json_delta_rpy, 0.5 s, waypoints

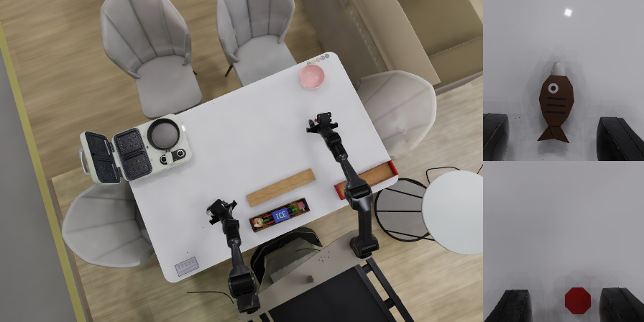R 629 -378 31, 64 -16 -75, -23 -97 1, 36. L 437 249 28, 49 12 -87, 24 -97 0, 45. Camera 401 135 1497, 13 -5 -99, -42 -91 -1

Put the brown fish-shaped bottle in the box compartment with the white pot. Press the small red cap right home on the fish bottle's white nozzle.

{"right": {"position": {"x": 6.1, "y": -5.5, "z": -16.5}, "rotation": {"roll": 0.1, "pitch": -0.4, "yaw": 0.0}}, "left": {"position": {"x": 13.6, "y": 2.0, "z": -12.3}, "rotation": {"roll": 0.4, "pitch": -1.5, "yaw": -1.4}, "grip": 0.55}}
